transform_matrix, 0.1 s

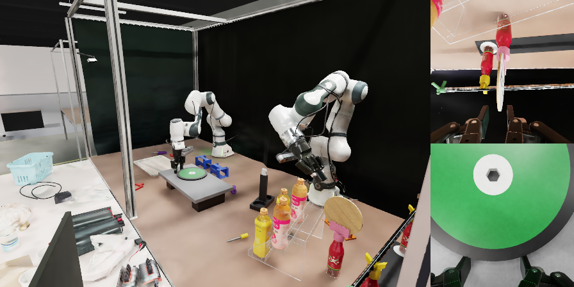R 599 -176 112, 0 -1 -100, 88 48 0, 66. L 461 762 366, 4 76 -65, -100 3 -3, 27. Camera 1284 1222 755, -56 -78 -28, -82 58 0
right matrix: -0.476 0.880 0.003 0.599 0.880 0.476 -0.009 -0.176 -0.009 -0.001 -1.000 0.112; gripper: 0.066
left matrix: 0.003 -0.999 0.040 0.461 -0.649 0.029 0.760 0.762 -0.761 -0.028 -0.649 0.366; gripper: 0.027

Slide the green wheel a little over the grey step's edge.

right matrix: -0.475 0.880 -0.005 0.585 0.880 0.475 -0.003 -0.152 0.000 -0.006 -1.000 0.115
left matrix: 0.003 -0.999 0.039 0.461 -0.648 0.028 0.761 0.762 -0.762 -0.028 -0.647 0.366
